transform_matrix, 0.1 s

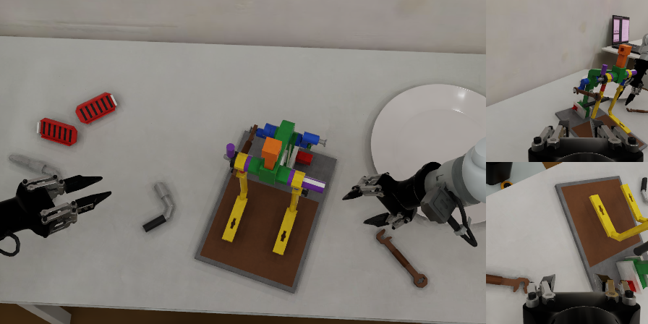R 504 -184 67, 7 50 -86, 53 72 46, 63. L 441 252 241, 54 -76 -37, -77 -62 16, 34. Camera 113 -1 1092, 42 3 -91, 8 -100 0
right matrix: -0.848 0.526 0.070 0.504 0.486 0.716 0.502 -0.184 0.214 0.459 -0.862 0.067; gripper: 0.063
left matrix: 0.347 -0.770 0.536 0.441 -0.197 -0.618 -0.761 0.252 0.917 0.158 -0.366 0.241; gripper: 0.034

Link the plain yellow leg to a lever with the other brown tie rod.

right matrix: -0.917 0.391 0.076 0.493 0.381 0.803 0.458 -0.195 0.118 0.449 -0.886 0.071; gripper: 0.033
left matrix: 0.347 -0.770 0.535 0.441 -0.196 -0.618 -0.762 0.252 0.917 0.160 -0.365 0.241; gripper: 0.035
